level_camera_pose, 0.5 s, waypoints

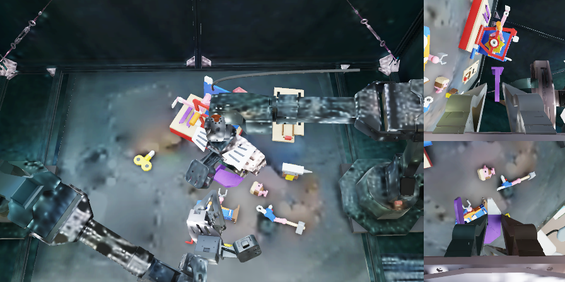R 71 784 322, 25 94 -22, 70 -33 -63, 19. L 14 802 266, 25 18 95, -26 -94 24, 22. Camera 961, 1 89 45, 100 -1 0
R518696330525594478570467437019 L504701316525518595474406524022

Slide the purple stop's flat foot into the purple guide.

R518696330525594478570466437000 L504700321524517596473407523023
